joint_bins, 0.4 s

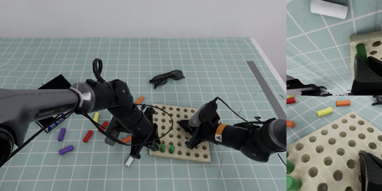R joints 16 109 -28 -37 -46 10, 331 -113 25, 58 60 -55, 72 -70 -1, 0. L joints -40 109 -68 -38 47 -82, 251 -13 51, -14 -48 -87, 95 -31 2, 12. Camera 25 32 554, 63 -2 -78, -2 -100 2

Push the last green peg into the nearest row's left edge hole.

128 128 128 128 128 128 0 145 134 141 82 130 181 0
